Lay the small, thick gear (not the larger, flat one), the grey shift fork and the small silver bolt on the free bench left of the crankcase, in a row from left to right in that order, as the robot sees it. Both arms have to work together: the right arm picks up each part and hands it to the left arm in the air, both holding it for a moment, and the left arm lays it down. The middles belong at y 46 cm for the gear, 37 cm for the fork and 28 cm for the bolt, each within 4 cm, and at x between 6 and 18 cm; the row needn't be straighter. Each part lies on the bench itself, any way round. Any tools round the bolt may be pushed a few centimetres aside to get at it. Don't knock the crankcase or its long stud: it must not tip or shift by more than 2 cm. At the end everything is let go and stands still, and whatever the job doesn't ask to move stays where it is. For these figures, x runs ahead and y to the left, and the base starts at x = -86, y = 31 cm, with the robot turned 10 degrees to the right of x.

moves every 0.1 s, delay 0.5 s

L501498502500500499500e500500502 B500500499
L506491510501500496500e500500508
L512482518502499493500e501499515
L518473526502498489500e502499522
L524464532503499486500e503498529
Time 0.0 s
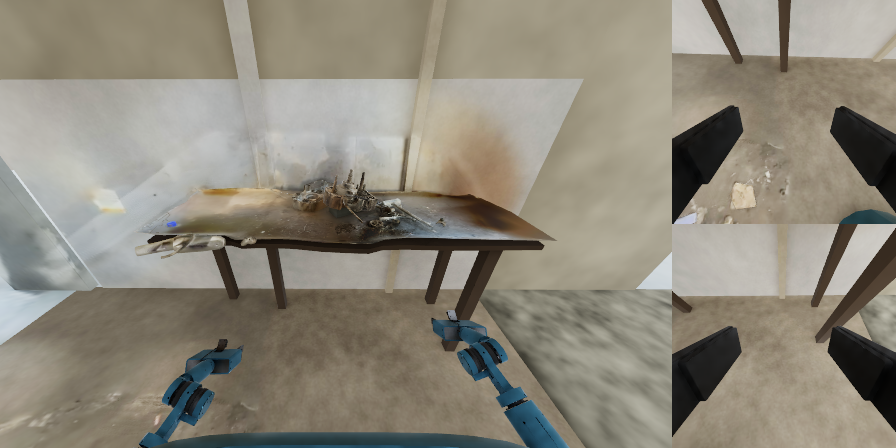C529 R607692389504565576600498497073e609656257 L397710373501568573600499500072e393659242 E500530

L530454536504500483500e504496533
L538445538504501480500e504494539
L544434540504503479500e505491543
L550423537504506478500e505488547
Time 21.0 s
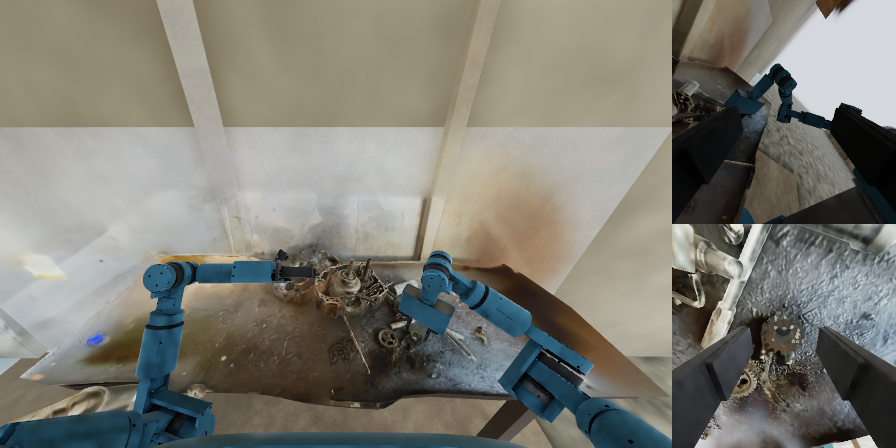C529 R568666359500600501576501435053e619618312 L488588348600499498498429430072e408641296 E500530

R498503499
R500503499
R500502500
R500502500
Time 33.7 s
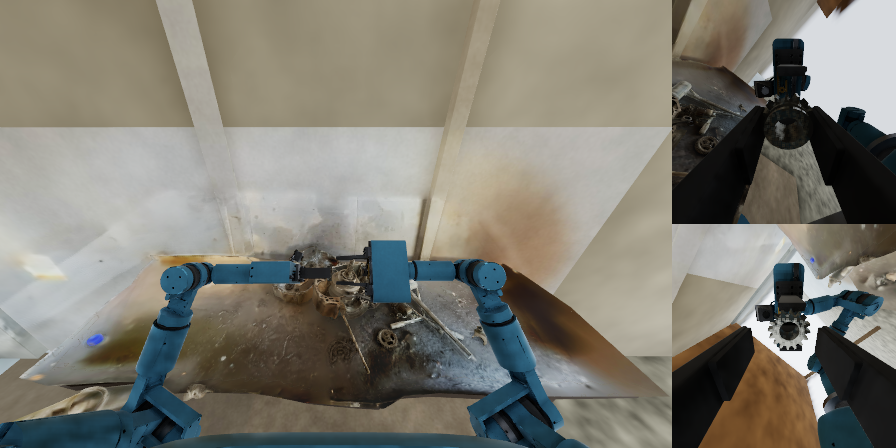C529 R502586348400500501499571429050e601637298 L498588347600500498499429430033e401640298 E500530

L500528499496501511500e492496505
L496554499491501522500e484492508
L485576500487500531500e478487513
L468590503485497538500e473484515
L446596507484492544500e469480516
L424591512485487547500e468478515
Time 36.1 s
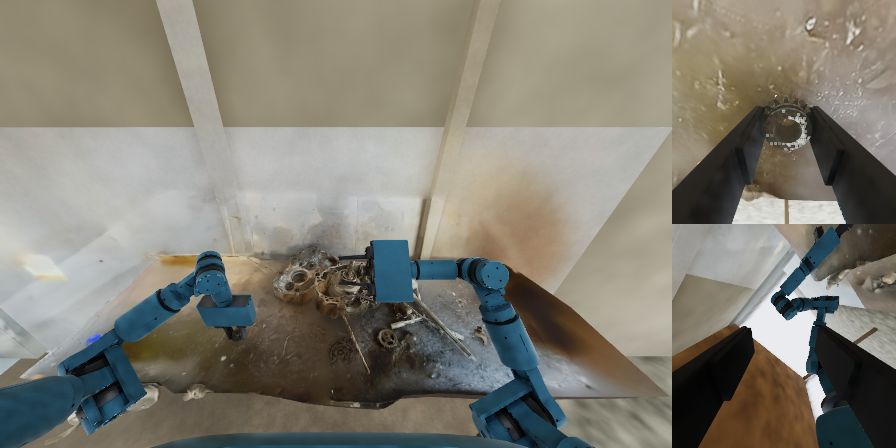C529 R504591349400508502504573432050e606636299 L422664356501600499600499499033e371620312 E500530

R646569523504498453500e550471503
R654548511500498456500e548471499
R648526500496499461500e543473496
R628510490493501468500e535476495
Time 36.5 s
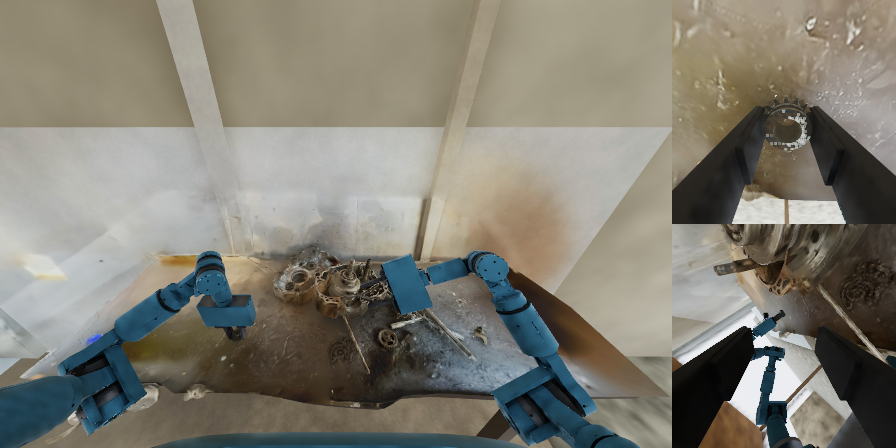C529 R534632363422561509549571449050e622629302 L422664356501600499600499499033e371620312 E500530

R596500487494501477500e526482494
R556496490496501487500e516489496
R520498496498501496500e506495499
R503499500
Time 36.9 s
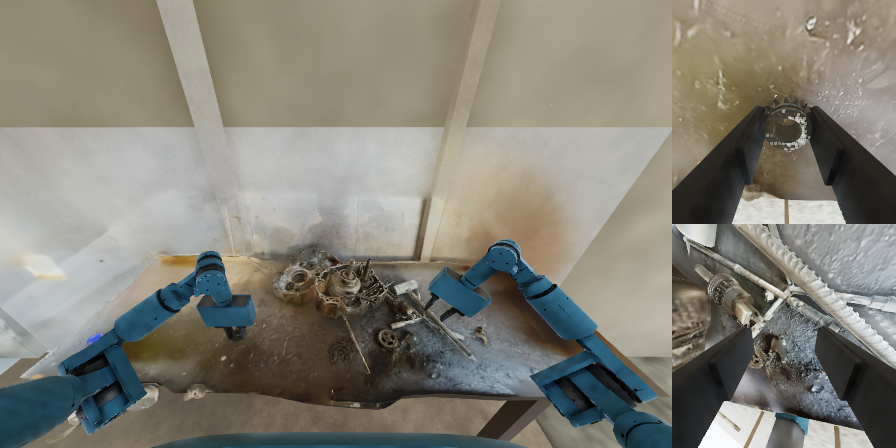C529 R599656367477597507585523453050e641618302 L422664356501600499600499499033e371620312 E500530

hold
hold
hold
R500505501500501500494 L500506500
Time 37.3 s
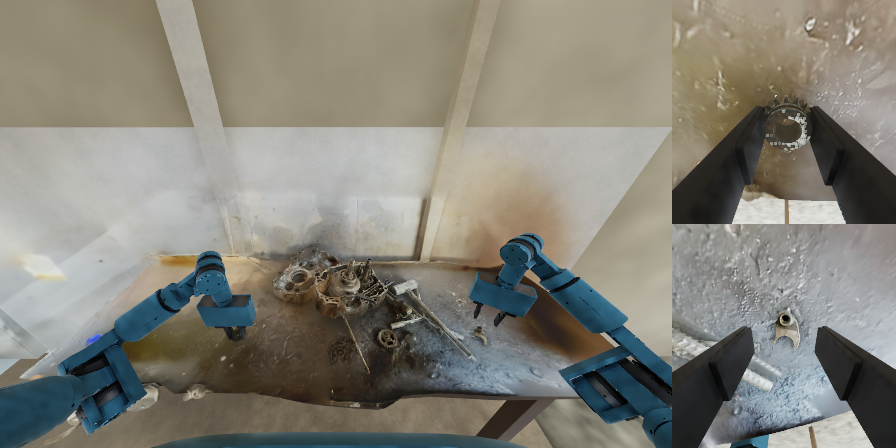C529 R626656363500600501587501451050e650612301 L422664356501600499600499499033e371620312 E500530

R501511502500502500494 L500512500
R500512502500502499489 L499513499
R500508501500501499491 L500508500
R500508501 L500505500
R500509501500501500500 L500504500
R500509500 L500504500
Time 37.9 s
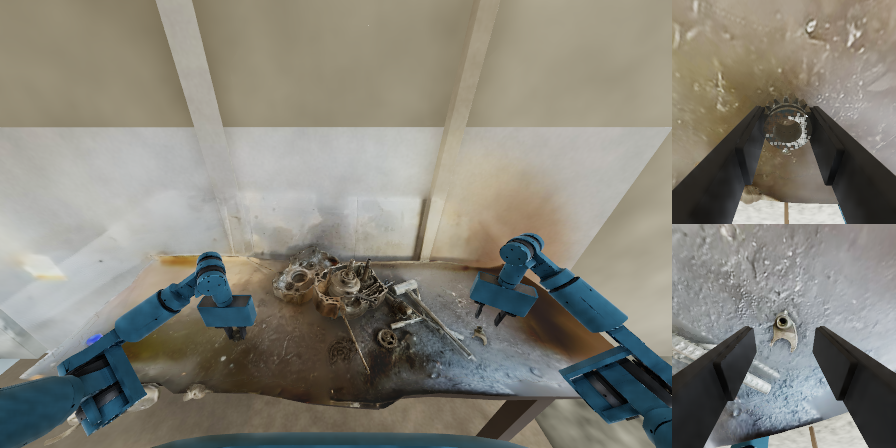C529 R626657364500600501586501450045e650612301 L422666356501600499600499500033e371621311 E500530

R500508500e495507498 L500504500
R500507500e494507499 L500504499
R499506501500501501500 L500503499
R500506501 L500503500
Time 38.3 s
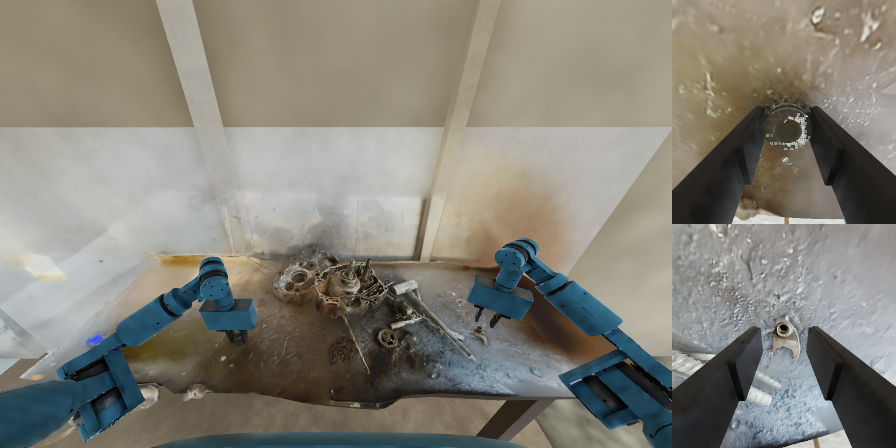C529 R626661365500600501586500448036e649614300 L422669356501600499600499500033e371622310 E500530

R500505500 L500503500
R500504500
R500504500 L500502500
R500503500
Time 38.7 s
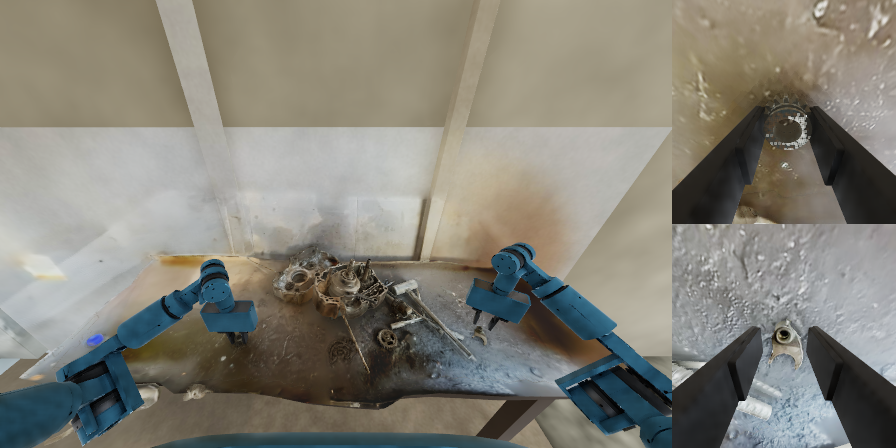C529 R626665365500600501585500447036e648616299 L422671356501600499600499500033e371623309 E500530

R500502500
R500503500
R500503500
R500502500
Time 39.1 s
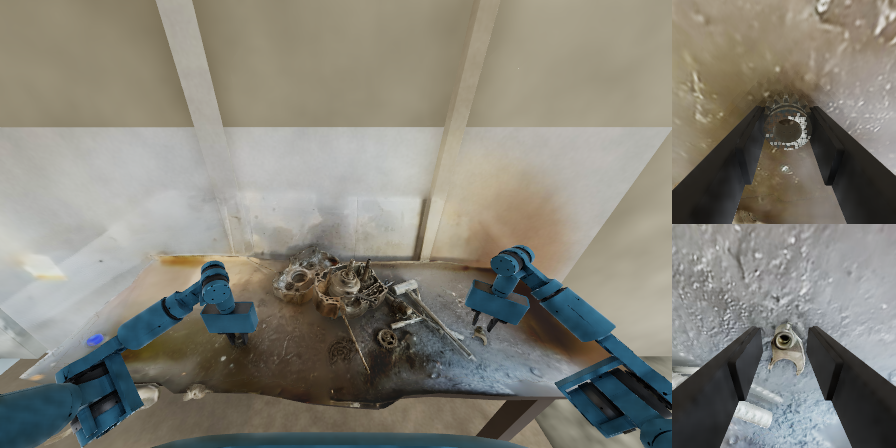C529 R626667365500600501585501447036e648617298 L422672356501600499600499500033e371623309 E500530

R500502500
R500502499
R500502499e495504500
R500502500e495504500
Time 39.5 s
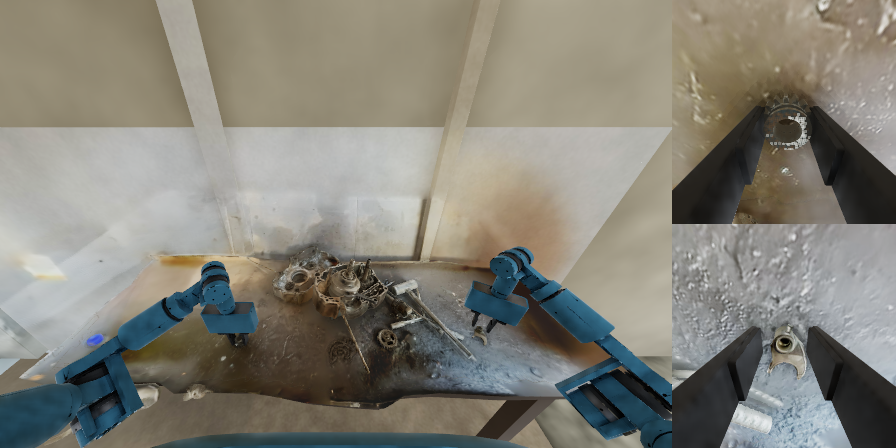C529 R626668365500600501585501447036e647618298 L422672356501600499600499500033e371623309 E500530

R499502500
R500502500
R500502500
R500502500
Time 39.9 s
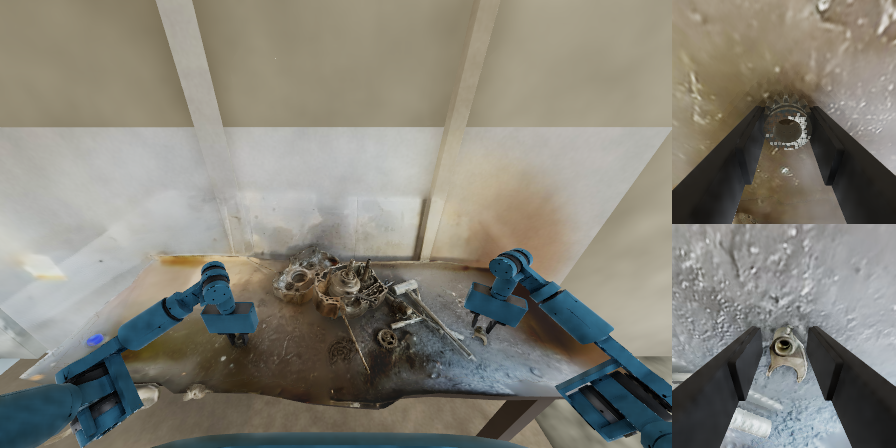C529 R626669365500600501585501447036e647618298 L422672356501600499600499500033e371623309 E500530

R500502500
R500502500
hold
hold
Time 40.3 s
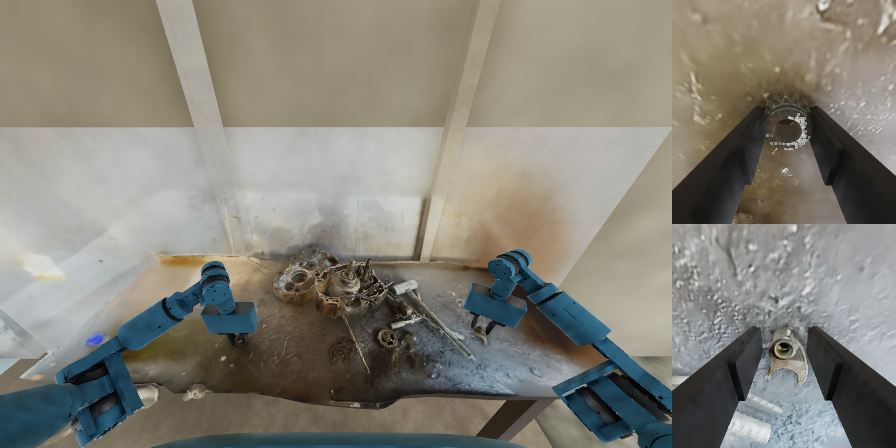C529 R626670365500600501585501447036e646619298 L422672356501600499600499500033e371623309 E500530

hold
hold
hold
R500500500500501500494 L500499500500500500518
